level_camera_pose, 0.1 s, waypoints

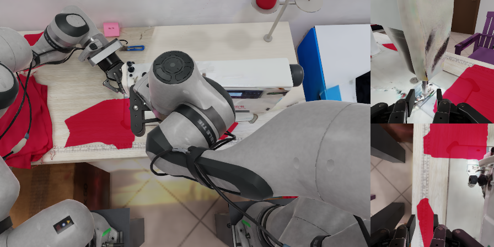R -32 732 229, -6 100 2, -9 -2 100, 31. L -169 873 403, 62 35 -70, -75 1 -66, 37. Camera 908, 2 95 31, 100 -2 0
R492683307494600502491498600031 L458718351562535430425501434037

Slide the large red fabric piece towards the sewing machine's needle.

R476693307496600500467498595031 L461720350554531422418499443037
